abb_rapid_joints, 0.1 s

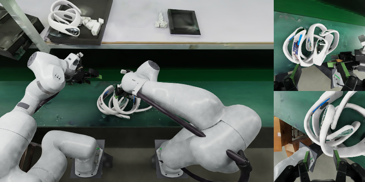R joints 42 -20 -5 -153 46 139 -15, 308 57 237, -10 55 -83, 27 -79 -55, 58. L joints -10 -47 14 -156 -25 121 7, 362 196 350, 22 -52 -83, 5 -84 54, 88. Camera -102 -48 1116, 46 0 -89, 0 -100 0
T_ROB_R: MoveAbsJ [41.5,-19.8,-5.4,-153.2,46.2,139.1,-14.8], vmax, fine, tool0;
T_ROB_R: g_MoveTo 57.9;
T_ROB_L: MoveAbsJ [-10.1,-46.9,14.4,-156.4,-25.4,120.9,6.6], vmax, fine, tool0;
T_ROB_L: g_MoveTo 87.6;

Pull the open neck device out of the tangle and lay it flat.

T_ROB_R: MoveAbsJ [41.4,-18.4,-5.4,-152.4,46.4,139.1,-15.5], vmax, fine, tool0;
